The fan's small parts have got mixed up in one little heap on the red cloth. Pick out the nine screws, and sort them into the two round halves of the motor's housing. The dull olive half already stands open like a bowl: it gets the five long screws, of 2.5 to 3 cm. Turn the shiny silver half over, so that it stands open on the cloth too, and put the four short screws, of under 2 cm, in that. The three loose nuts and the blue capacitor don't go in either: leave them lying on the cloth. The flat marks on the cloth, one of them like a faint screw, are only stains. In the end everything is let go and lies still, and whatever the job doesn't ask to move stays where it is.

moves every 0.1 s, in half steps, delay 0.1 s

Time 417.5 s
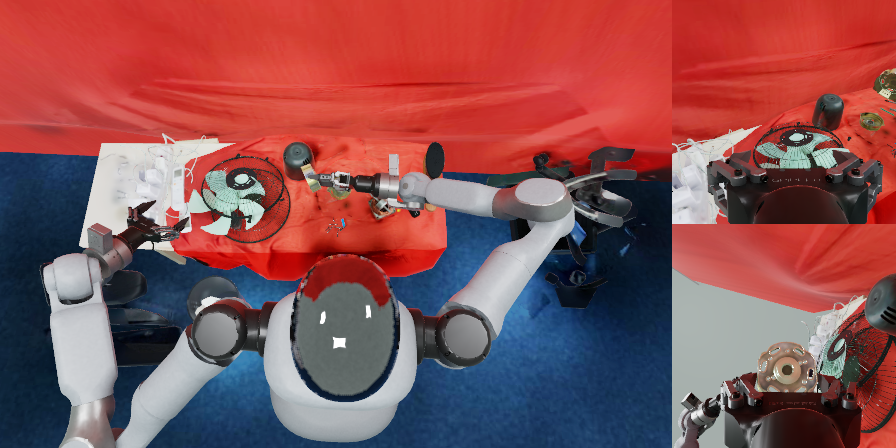C572 R477760367401502511505597523077e611702322 L391746341535558574590500457102e386715198

R505462515483502536490e473522518
R503458516483502536490e469516523
R502464510484500533490
R502472510487500525490
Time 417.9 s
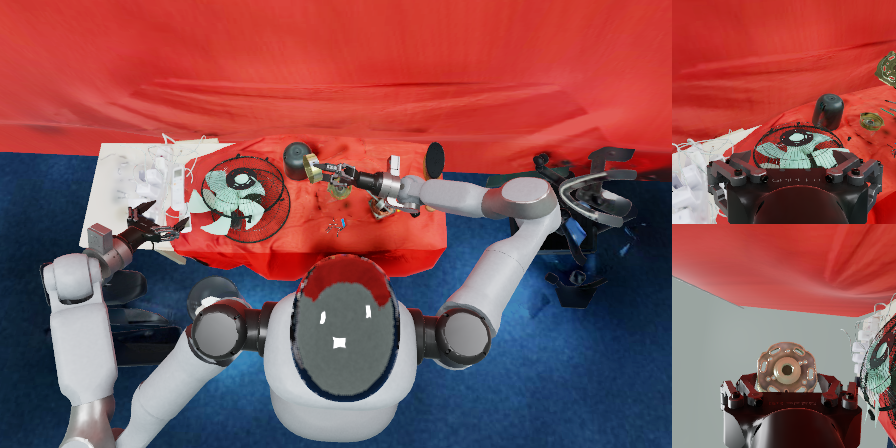C572 R478751370404477513479597511077e607707324 L391746341535558574590500457102e386715198

R501478508489500520490e478512514
R500484504495500513490e482500513
R494502496
R497504499
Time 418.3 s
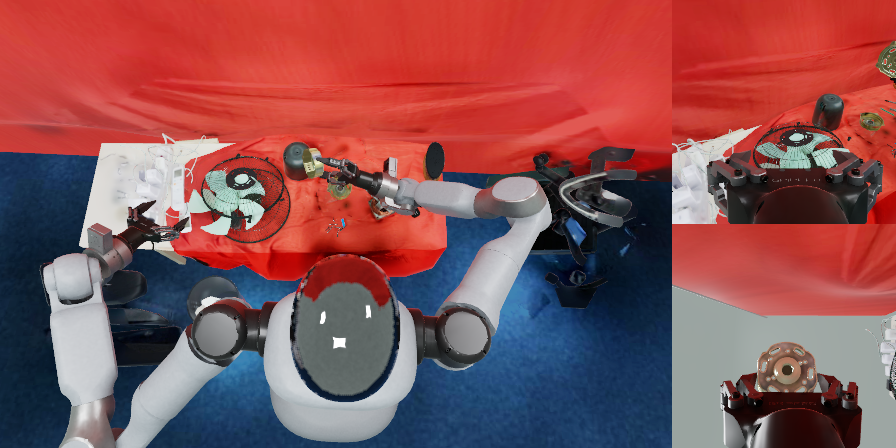C572 R479746371407466515467594506077e604710326 L391746341535558574590500457102e386715198

hold
hold
hold
hold
hold
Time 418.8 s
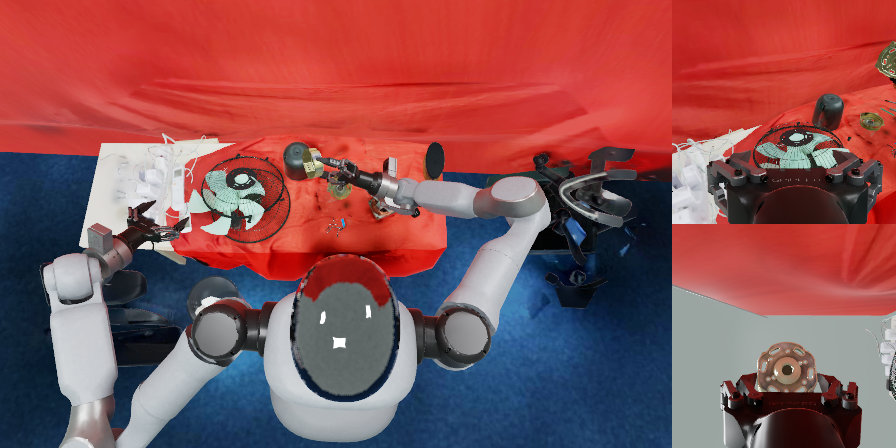C572 R479747371407466515467594506077e603710326 L391746341535558574590500457102e386715199

hold
L503502503e501504502
L510506509505504496500e501518506
L524510520510508489500e499538513
L535514530512510484500e501556522
L549516537516514482500e501568532
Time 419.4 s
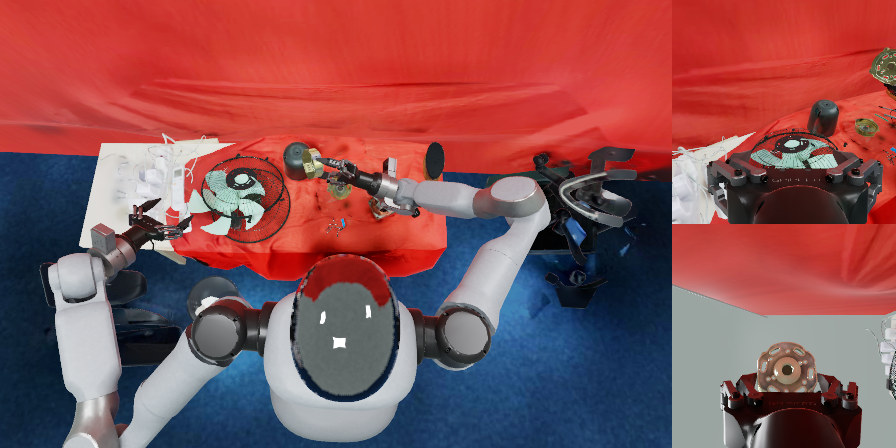C572 R478747371407466515467594505077e603710326 L394747344541552575589497454102e386721201

L566516545522518479500e503578540
L582518551523520477500e503584551
L597514555523524477500e504588564
L610508556526530480500e504586577
